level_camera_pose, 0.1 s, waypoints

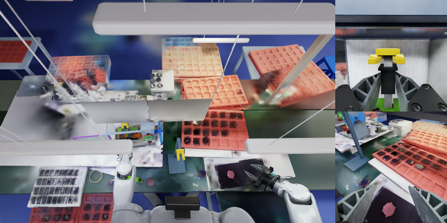R 465 1035 226, -52 58 63, 77 0 63, 51. L -238 1019 473, -10 -7 99, 99 0 10, 20. Camera 1284, 1 87 49, 100 -1 0
R616759306448558563577500563051 L441755368490493599599500510020

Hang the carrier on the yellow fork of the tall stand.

R594751309439558554566500575050 L441754362489491599599500511000
